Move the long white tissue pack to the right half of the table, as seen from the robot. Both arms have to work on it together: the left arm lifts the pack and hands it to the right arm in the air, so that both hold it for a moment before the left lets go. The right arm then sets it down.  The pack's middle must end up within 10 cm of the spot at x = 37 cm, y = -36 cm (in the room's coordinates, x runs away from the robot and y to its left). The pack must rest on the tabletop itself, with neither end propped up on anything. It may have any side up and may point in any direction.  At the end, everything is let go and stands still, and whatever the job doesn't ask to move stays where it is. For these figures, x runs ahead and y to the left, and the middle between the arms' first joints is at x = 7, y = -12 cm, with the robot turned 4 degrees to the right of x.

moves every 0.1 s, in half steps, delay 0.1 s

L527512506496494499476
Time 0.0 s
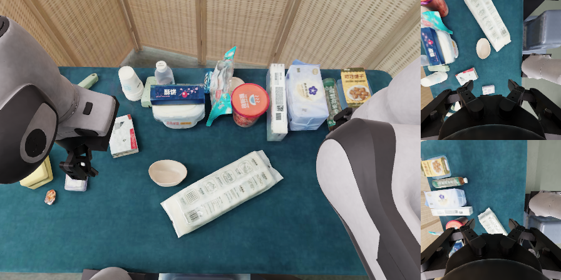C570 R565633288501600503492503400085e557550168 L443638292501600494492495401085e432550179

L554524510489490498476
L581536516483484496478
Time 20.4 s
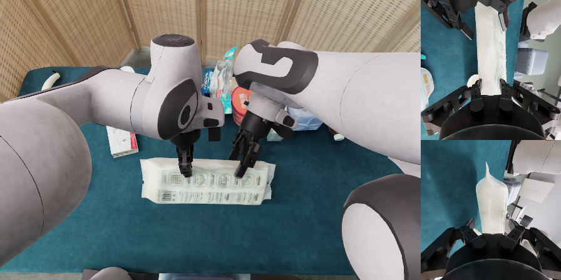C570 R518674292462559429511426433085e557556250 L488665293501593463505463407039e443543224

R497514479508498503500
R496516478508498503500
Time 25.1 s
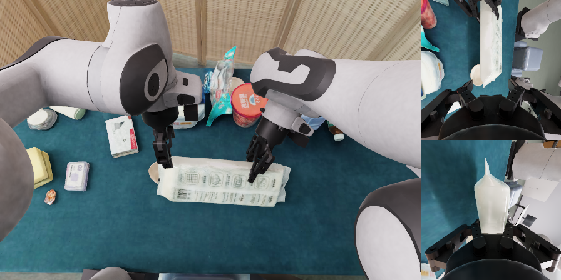C570 R528677290460561431507427432048e559555248 L478649298505593465505464407084e440542216

R584502460494498498490 L410452516496504507500
R568498464 L426460513498502506500
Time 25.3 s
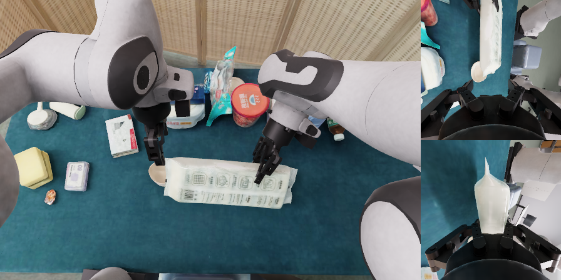C570 R533678289460560431505426433048e561555248 L473647298504593464504464407084e439542214

R573500463494498501490 L449472511498502506500
R580502460496498499490 L472482505497502508500
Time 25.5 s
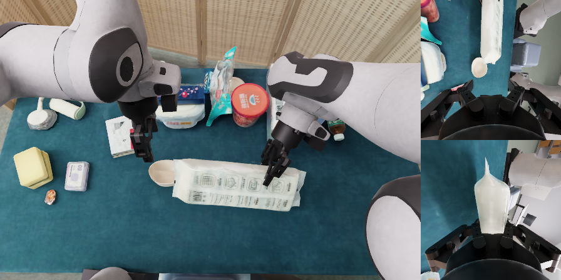C570 R539678288460560431503425434048e562555248 L468644299505593464505464407084e439542213

R583504459496498499490 L483490503497502508500
R589508457494498498490 L486494503494502508500
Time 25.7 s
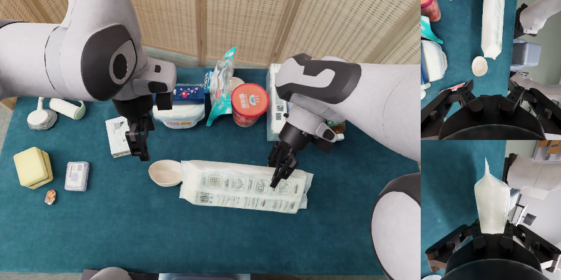C570 R544679286460560430502424435048e563555248 L467643299505594465505465407084e438542212

R594512457493500500490 L486494503494502508500
R588514458493500500490 L489494505496502507500
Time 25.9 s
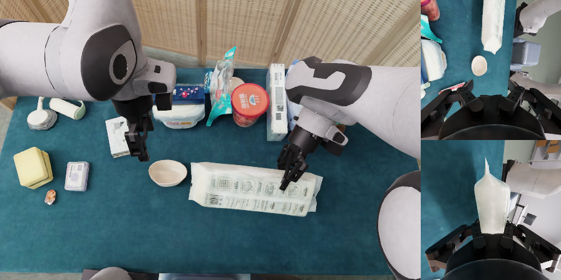C570 R550679285460559430499424435048e565555248 L466643299504593464504464407084e438542212

R587524460493500500490 L494496508
R583532459493500500490 L499500509
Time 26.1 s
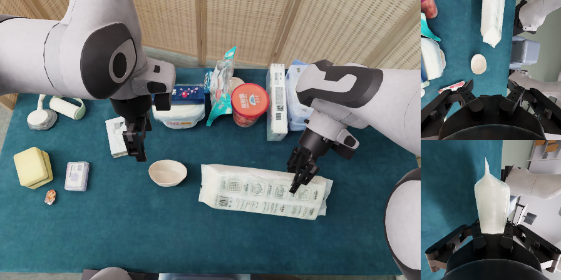C570 R557681283460559430497423436048e567555248 L465642299502593464504464407084e438542212

R576536462492498502490 L500504507
R554530469494496501490 L501506506
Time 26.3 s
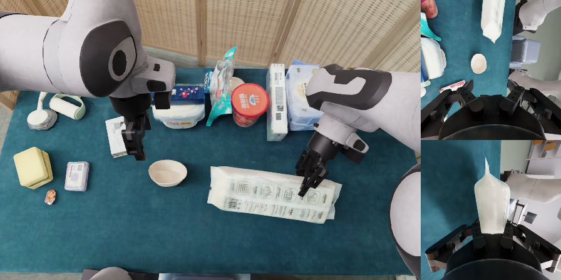C570 R564683280459558429495421439048e569556249 L465642299502593464504464407084e438542213

R542536477496496502490 L502506504
R532536485 L501504503
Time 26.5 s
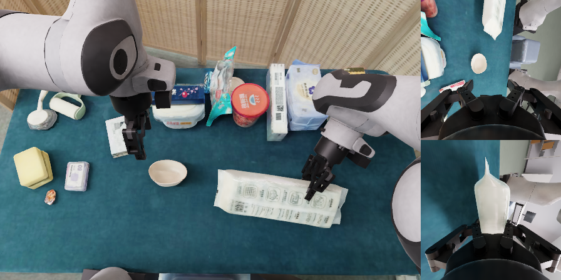C570 R567685279458557429494420440048e570557251 L465642300501593463504463407084e439542213

R528536487499494502490
R527532489497494501490
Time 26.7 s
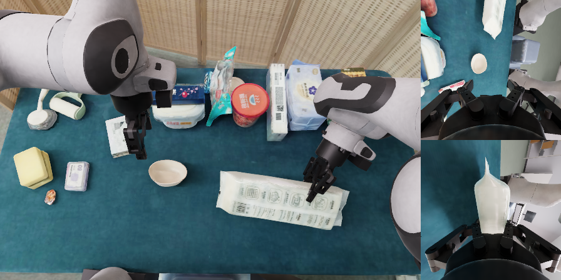C570 R568687278458557429493420440048e571558252 L465643300501593463505463407084e439542214

R526528491499494502490
R524524492
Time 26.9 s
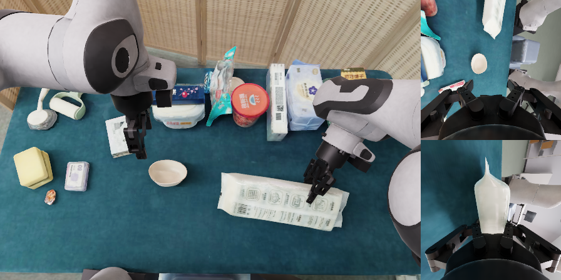C570 R569690278459557429492420441048e571560253 L465643300502593462505462407084e439542215

R524522492499494502490
R524520492
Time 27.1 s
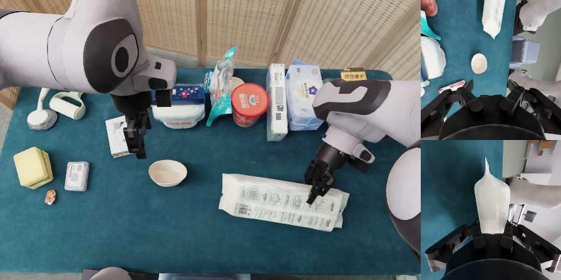C570 R570692278459557429492420441048e572560254 L465643300502593462505462407084e439542215

R524520492498496503490
R522516493
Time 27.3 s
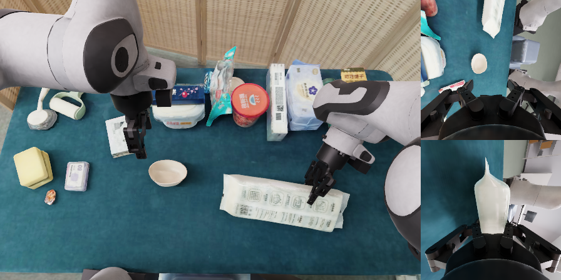C570 R571692277459556428491419441048e572561255 L465643300502593462505462407084e439542215

R519512493499494504490
R516508494501494503490
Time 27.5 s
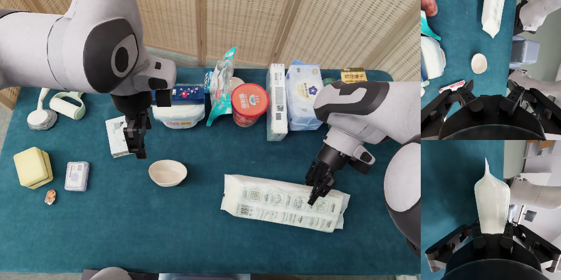C570 R572693277458556428491419442048e572562256 L465643300502593462505462407084e439542215

R513506495502494504490
R513504495502494504490
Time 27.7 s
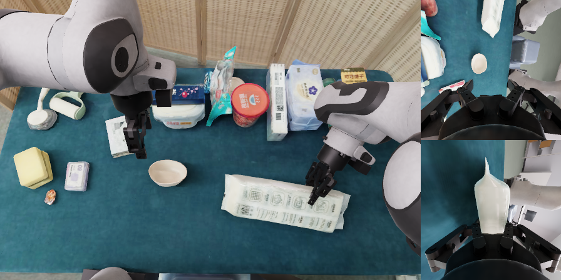C570 R572694277458556428491419442048e573562256 L465643300502593462505462407084e439542215

R512502493502494504490
R512502493501494503490
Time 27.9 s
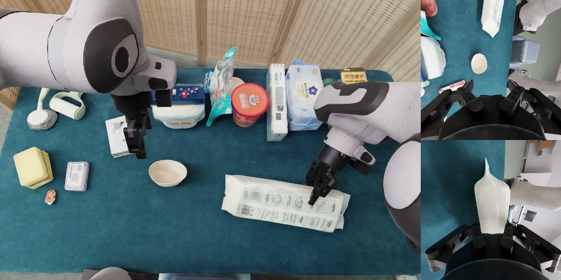C570 R572694277459556428492419442048e573562256 L465643300502593462505462407084e439542215

R508502496
R504502498
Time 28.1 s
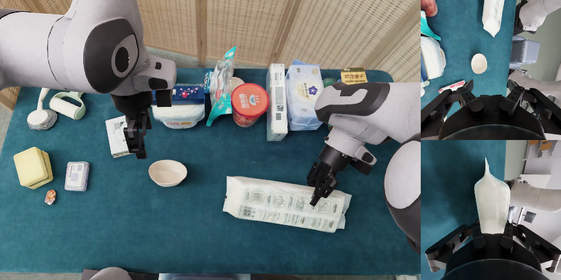C570 R573694277459556428493419441048e573562256 L465643300502593462505462407084e439542215

hold
hold
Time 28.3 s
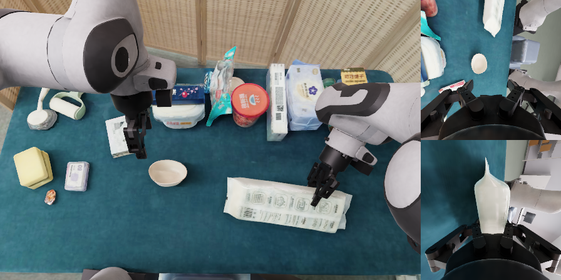C570 R574694277460556428494419441048e573562256 L465642300502593463505463407084e439542215

hold
hold
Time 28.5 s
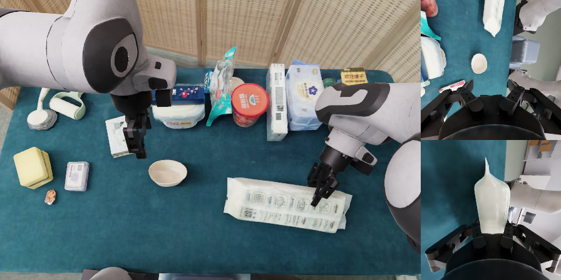C570 R574694277460556428494419441048e573562256 L465642300502593463505463407084e439542214

R500500500499500502537
R498500499499500502537
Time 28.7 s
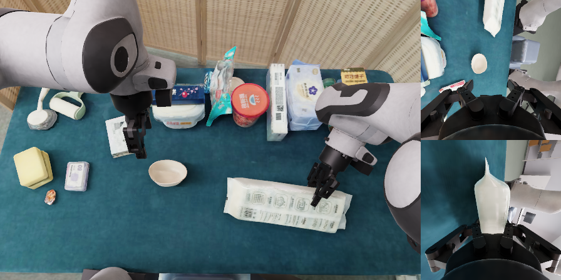C570 R574694277460556428494419441048e573562256 L465642300502593463505463407084e439542214

R498500499499500502537
R499500502500500500529
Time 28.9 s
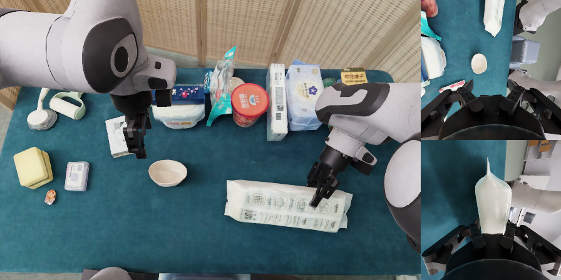C570 R574694276460556427494419441062e573562257 L465642300502593463505463407084e439542214

R497498501500500500517
R498498499500500500505
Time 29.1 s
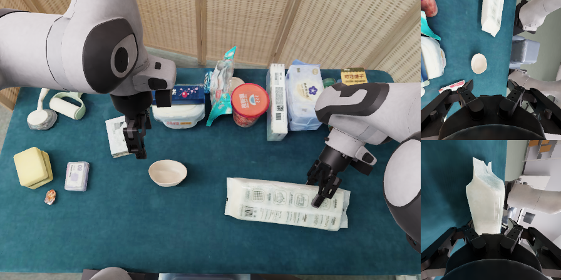C570 R574694277460556427494419441082e573563257 L465642300501593463505463407084e439542214

hold
hold
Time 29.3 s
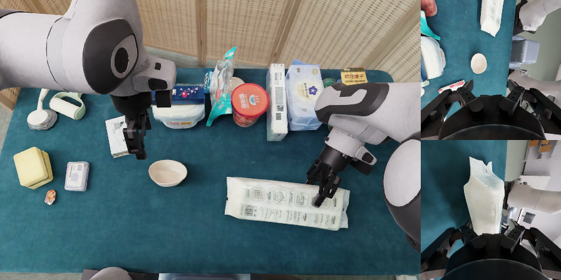C570 R574695277460556427494419441085e573563257 L465643300501593462505462407084e439542214

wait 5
R503496521
R504496544
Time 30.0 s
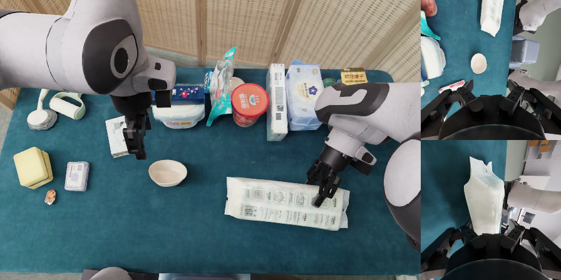C570 R573694277460555427494419441085e573563257 L465642300501593463505463407084e439542214

R507494565
R508498578
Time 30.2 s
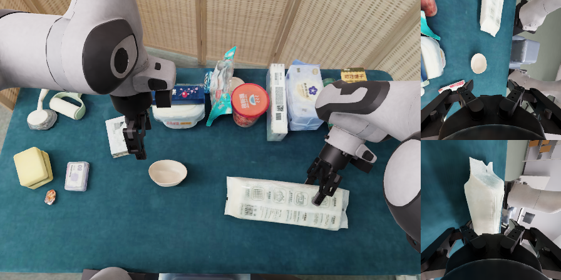C570 R574693280460556427495420441085e573563257 L465642300501593463505463407084e439542214

R507464575
R507430568
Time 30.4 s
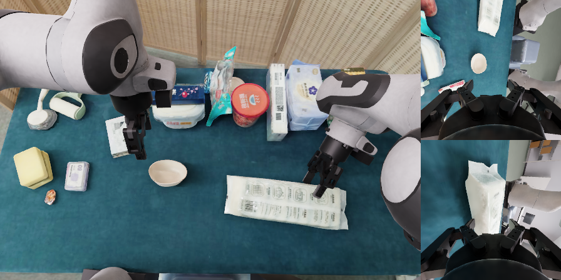C570 R574692284460556427496420440085e573564258 L465642300501593463505463407084e439542214

R504396551497504498500
R503374538498504496500
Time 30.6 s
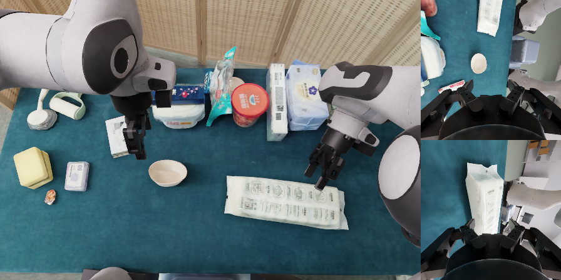C570 R575687288460555427497419441085e574565259 L465642300501593463505463407084e439542214

R500402522501504496500
R499436509503504495500
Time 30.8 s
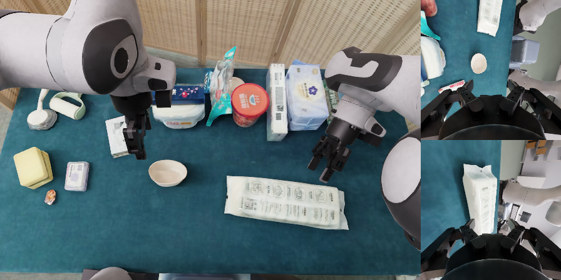C570 R575679291459554426497418443085e573563257 L465642300501593463505463407084e439542214

R499472502503504495500
R498494496501502496500
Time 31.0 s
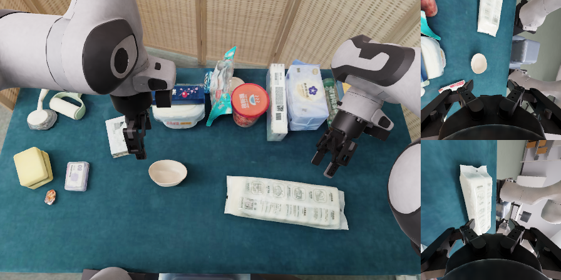C570 R576673293459555427496419441085e573561255 L465642300501593463505463407084e439542214

R496502492
R494504494
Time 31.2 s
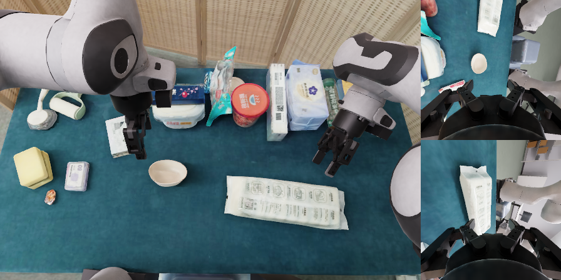C570 R576673293459555427496419441085e573561254 L465643300502593463505463407084e439542214

R494502494
R495502497
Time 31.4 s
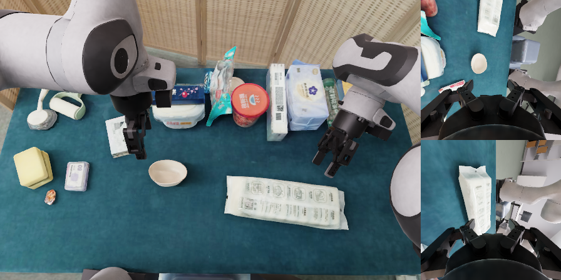C570 R576673292459555427495419442085e573561254 L465643300502593463505463407084e439542214

hold
hold
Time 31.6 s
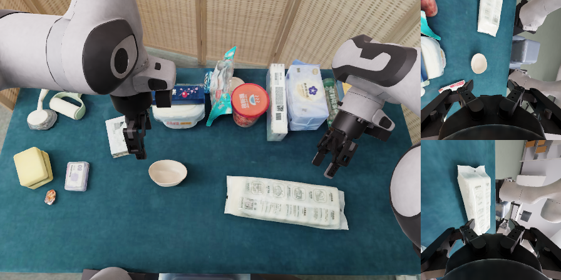C570 R575673292459554427495418442085e573561254 L465643300502593463505463407084e439542214

hold
hold
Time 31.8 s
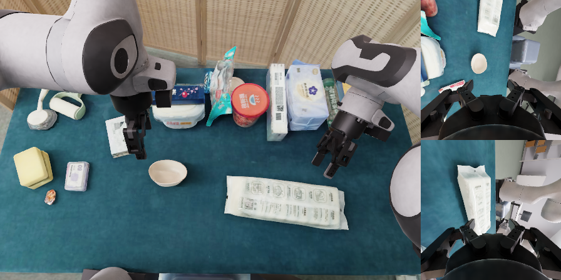C570 R575673292459555427495419442085e573561254 L465643300501593463505463407084e439542214

hold
hold
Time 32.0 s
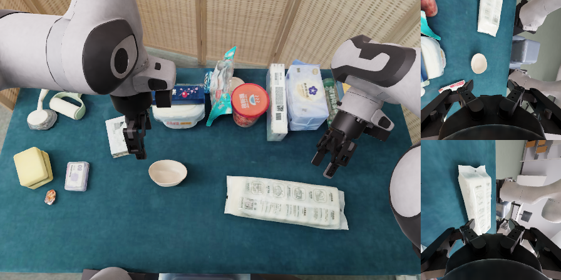C570 R575673292459555427495419442085e573560254 L465643300501593463505463407084e439542214

hold
hold
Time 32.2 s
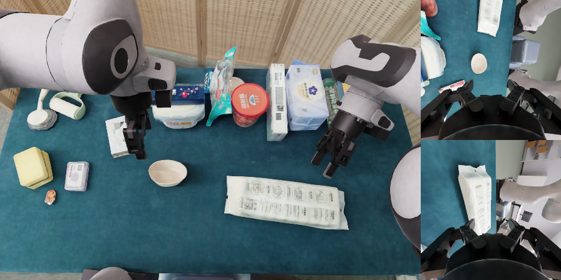C570 R575673292460555427494419442085e573560254 L465643300501593463505463407084e439542214

hold
hold
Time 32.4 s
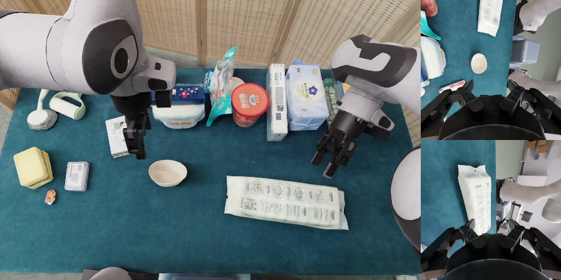C570 R575673292460555427494419441085e573560254 L465643300501593463505463407084e439542214

hold
hold
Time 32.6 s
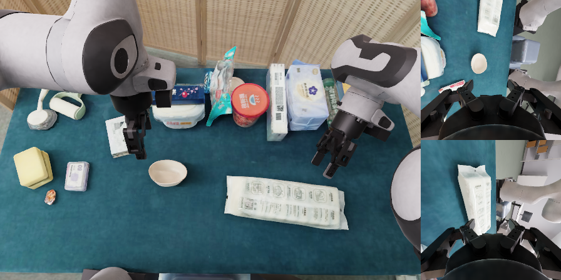C570 R575673292460556427494419441085e573560254 L465643300501593463505463407084e439542214

hold
hold
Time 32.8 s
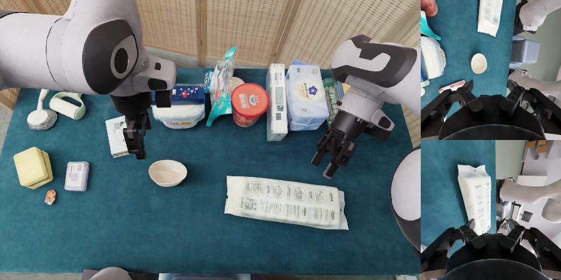C570 R575673292460555427494419441085e573560254 L465643300501593463505463407084e439542214

hold
hold
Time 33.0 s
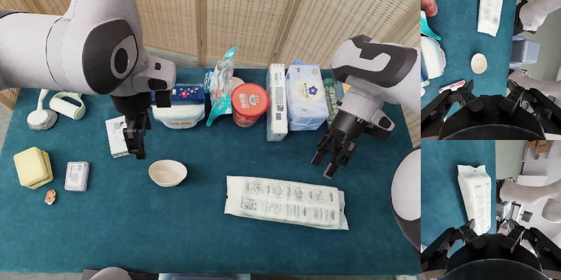C570 R575673292460556427494419441085e573560254 L465643300501593463505463407084e439542214

hold
hold
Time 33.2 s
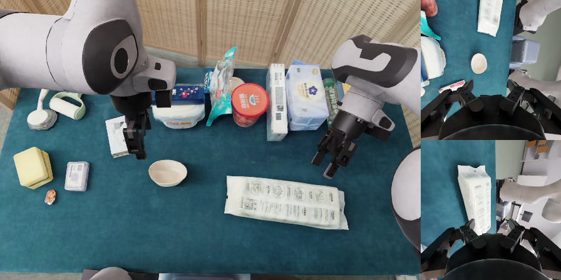C570 R575673292460556427494419441085e573560254 L465643300501593463505463407084e439542214

hold
hold
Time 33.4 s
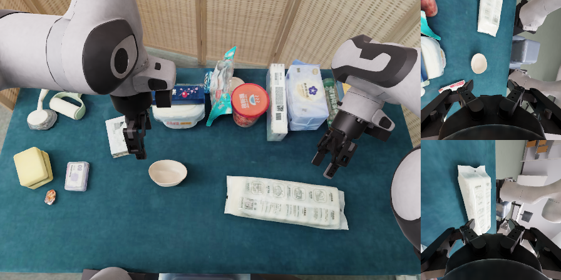C570 R575673292460556427494419441085e573560254 L465643300501593463505463407084e439542214

hold
hold
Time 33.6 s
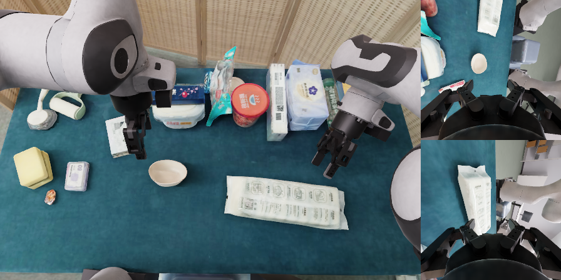C570 R575673292460556427494419441085e572560254 L465643300501593463505463407084e439542214

done
